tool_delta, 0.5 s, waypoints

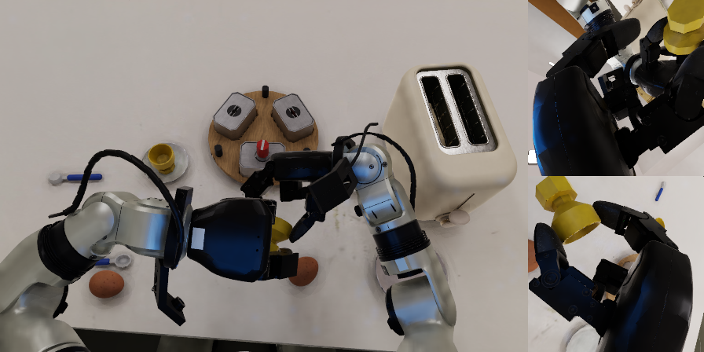R 15 539 194, -32 61 -72, -92 -2 39, 44, tips 3 58 132, 1 111 128, -40 44 61. L -5 504 155, 27 91 32, -90 13 42, 51, tips -5 -55 133, -6 -114 135, -41 -42 56. Camera 677, 0 89 45, 100 0 0

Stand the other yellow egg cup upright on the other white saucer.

R445476466498446510456 L530564478508511446508t500500500
